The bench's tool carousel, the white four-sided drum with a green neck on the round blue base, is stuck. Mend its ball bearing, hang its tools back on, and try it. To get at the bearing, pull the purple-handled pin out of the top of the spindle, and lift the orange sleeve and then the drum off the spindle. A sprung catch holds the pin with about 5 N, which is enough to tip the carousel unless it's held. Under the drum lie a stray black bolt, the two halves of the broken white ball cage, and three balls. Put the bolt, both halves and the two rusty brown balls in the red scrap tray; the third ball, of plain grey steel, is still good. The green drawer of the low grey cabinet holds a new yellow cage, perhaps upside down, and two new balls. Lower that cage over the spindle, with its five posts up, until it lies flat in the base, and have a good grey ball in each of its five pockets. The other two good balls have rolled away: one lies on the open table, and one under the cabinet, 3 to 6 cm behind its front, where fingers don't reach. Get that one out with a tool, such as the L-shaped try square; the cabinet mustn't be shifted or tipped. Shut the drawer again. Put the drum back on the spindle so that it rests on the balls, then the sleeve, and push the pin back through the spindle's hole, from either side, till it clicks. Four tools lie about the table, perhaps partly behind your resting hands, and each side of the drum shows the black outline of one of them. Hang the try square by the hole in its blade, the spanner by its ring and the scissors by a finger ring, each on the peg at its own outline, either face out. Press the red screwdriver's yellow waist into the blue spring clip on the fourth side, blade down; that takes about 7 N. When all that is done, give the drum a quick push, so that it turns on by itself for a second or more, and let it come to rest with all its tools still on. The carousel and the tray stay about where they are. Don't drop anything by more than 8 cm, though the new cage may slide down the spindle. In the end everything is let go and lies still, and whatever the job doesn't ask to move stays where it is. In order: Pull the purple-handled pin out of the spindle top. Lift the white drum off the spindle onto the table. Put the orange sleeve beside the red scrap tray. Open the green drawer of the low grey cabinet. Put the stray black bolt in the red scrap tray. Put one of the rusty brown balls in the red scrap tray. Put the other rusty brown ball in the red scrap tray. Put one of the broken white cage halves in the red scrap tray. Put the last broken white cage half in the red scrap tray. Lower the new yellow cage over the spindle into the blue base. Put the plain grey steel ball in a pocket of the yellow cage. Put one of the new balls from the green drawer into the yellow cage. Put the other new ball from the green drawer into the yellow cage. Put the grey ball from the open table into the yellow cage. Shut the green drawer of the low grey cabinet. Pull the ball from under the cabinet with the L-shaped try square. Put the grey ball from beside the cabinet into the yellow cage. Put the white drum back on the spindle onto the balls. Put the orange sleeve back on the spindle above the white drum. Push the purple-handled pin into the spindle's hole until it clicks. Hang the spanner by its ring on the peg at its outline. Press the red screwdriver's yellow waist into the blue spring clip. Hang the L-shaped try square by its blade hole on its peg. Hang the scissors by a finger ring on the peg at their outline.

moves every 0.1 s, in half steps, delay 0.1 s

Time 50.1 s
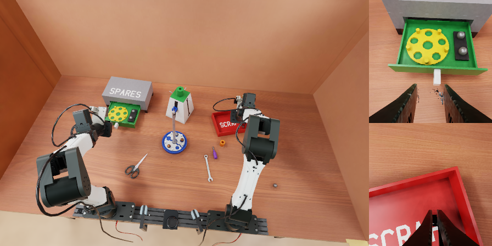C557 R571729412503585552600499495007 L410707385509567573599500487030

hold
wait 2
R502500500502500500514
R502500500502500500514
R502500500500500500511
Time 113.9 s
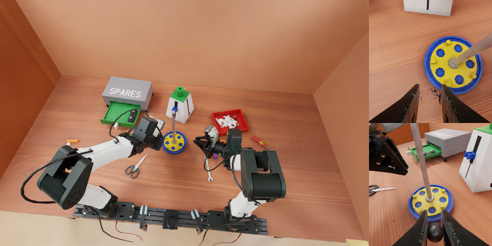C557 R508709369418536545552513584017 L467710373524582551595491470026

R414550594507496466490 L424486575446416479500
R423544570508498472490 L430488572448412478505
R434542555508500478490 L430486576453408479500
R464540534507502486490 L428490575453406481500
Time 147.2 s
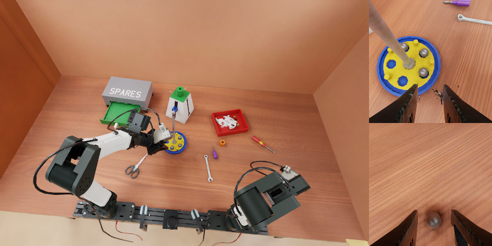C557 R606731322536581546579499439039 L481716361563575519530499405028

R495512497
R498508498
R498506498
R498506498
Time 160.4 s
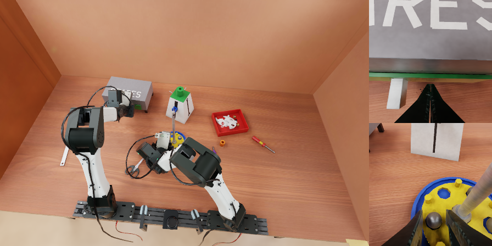C557 R479728375518549586598498480028 L427724420510573567599500485002

R496430501 L493478440508468461506
R490406502506498507500 L493488438510450441500
R493420479508494507500 L495500438508440421513
R498444453507492505500 L499508439505436409510
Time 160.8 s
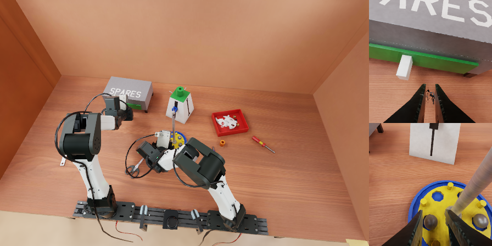C557 R480723374518549585598496481027 L426721414510564576599485500012

R532472432506484501500 L504522440502436402513
R560488428508480500500 L506532441499438398509
R589486438509478496500 L506532443500442394506
R597488447509476494500 L507536445499446392500
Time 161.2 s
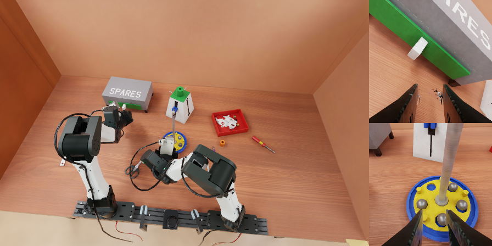C557 R484720363509546589599501489027 L427720410510550586577442525028

R580492461506480491500 L506546443497452390500
R560496473501484487500 L509548445497458390500
R532494489500490492500 L510546449493468408500
R516490499499496496500 L508546453490478424500
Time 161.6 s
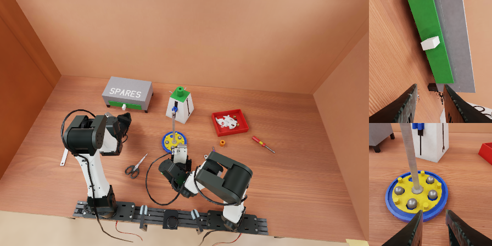C557 R496720356501542591600499499027 L427721406510534593531410530029

R507490503 L505532464490486451500
R507488505 L504530469488494472500
R507488505 L502524473489498486500
R507488505 L502522473491500494500
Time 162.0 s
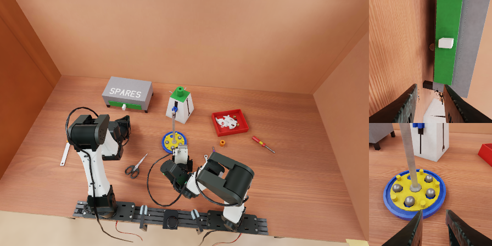C557 R496720356500542591600498501027 L427723404510532594505405531029

R505492503 L502522473489502496500
R504498499 L502522473489502498500
R504500499 L504516481494502499500
L504506489
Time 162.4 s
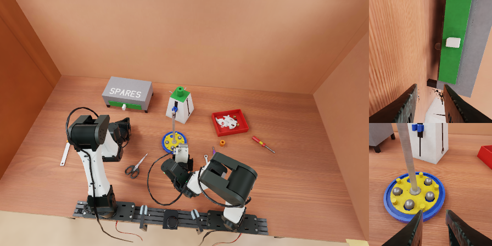C557 R497719356500542591600498500027 L427725402510534593503406534029

L503502493
L503500497
hold
hold
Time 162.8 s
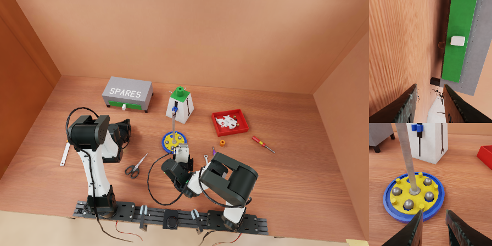C557 R497718356500542591600498500027 L428726401511536593503407536029

hold
L479484488500502510500
L458472474500504520500
L436464460498508537505
L423458455498510549500
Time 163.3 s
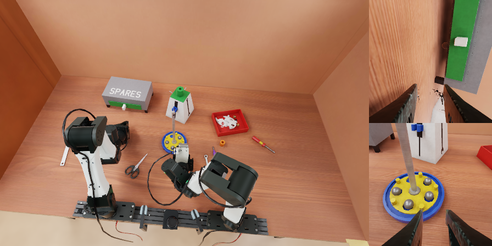C557 R497719356500542591600498500027 L424726397510540591507408539031

L414464443491518565506
L407466436486524577500
L389448438487534591508
L376430445487544603506
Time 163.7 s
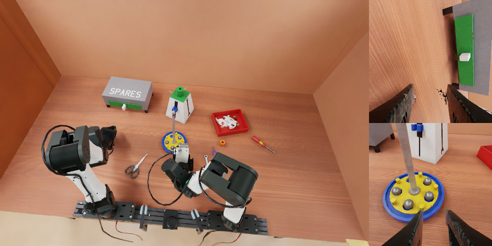C557 R497719356500542591600498500027 L406724383501556583536422551041

L366428439486558607510
L360424438486570609507
L361442425487578601505
L366456418487584595500
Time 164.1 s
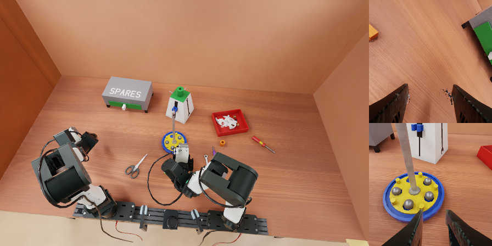C557 R497719356500542591600498500027 L386719369495568573570450552050

L368464416496582587500
L368472416503580579500
L387494428506568566500
L406506444510558557500
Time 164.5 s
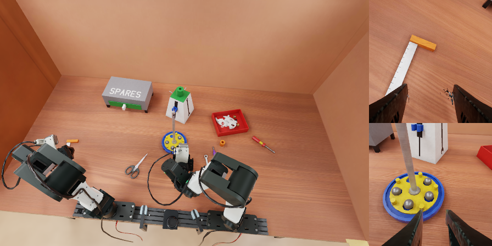C557 R497719356500542591600498500027 L364718351495573568594480529052

L449526472508544539500
L478538490508530527500
L491522504508520517500
L498510500506510507500
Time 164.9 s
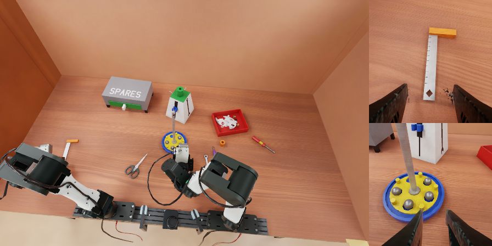C557 R497719356500542591600498500027 L356724345495570571599497510052

L502502498504506501500
hold
hold
hold
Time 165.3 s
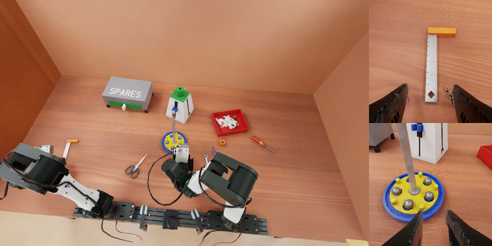C557 R497719356500542591600498500027 L356724345496570572600500507052

hold
hold
hold
L500514502
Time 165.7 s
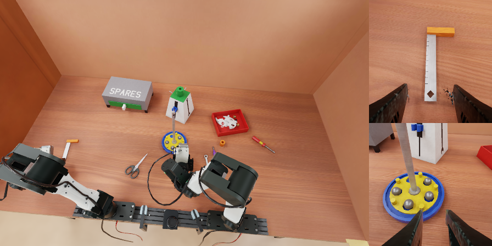C557 R497719356500542591600498500027 L356724345497569573600499506052

L499528504500498498500
L501540504
L506542501
L508536500498498498500
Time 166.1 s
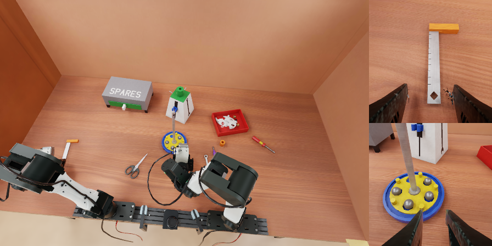C557 R497719356500542591600498500027 L355728346496568573600500506052

L509528502
L509518502
L508512500
L506506501
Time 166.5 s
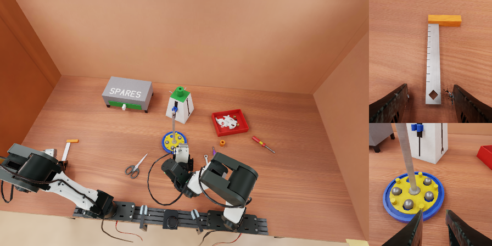C557 R497719356500542591600498500027 L355732346496568573600500506052

L504506501
L505506503
L505506503
L504506501
L502506500
hold
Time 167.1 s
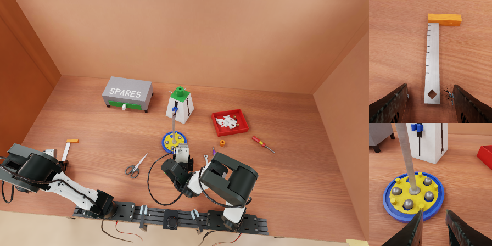C557 R497719356500542591600498500027 L355732345495568573600499507052

hold
hold
hold
hold
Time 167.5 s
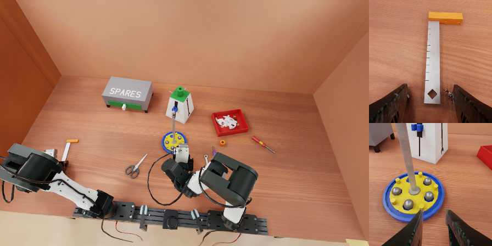C557 R497719356500542591600498500027 L355733345495569572600499508052

hold
L500498500500502500460
L500498500500502500460
L500498500500502500479
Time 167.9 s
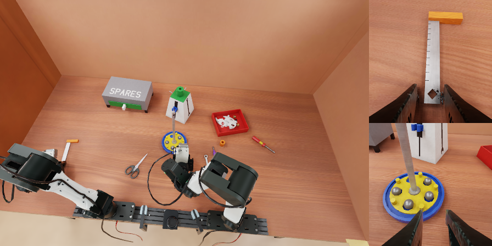C557 R497719356500542591600498500027 L355733345495569572600499508024

L500498500502502500492
L500498500502502500492
L498498500502502500492
L483458506504502507490
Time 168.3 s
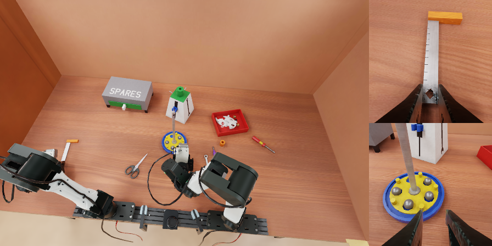C557 R497719356500542591600498500027 L356733345495569572600499507017

L467420509505500513490
L488420509505500513490
L508428510503498514490
L558456522502498510490
